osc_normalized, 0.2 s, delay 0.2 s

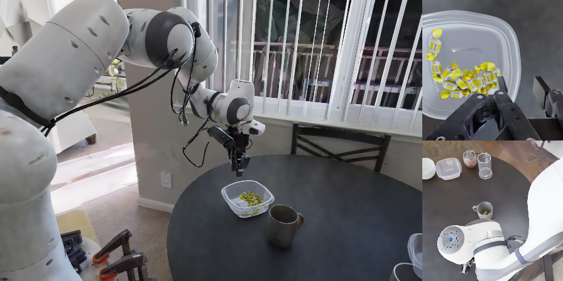R 666 221 111, -1 -1 -100, 18 98 -1, 37. Camera 55 -484 660, 52 75 -42, 83 -56 2

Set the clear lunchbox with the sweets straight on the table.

[0.008, 0.001, -0.060, 0.000, 0.000, 0.000, 0.19]
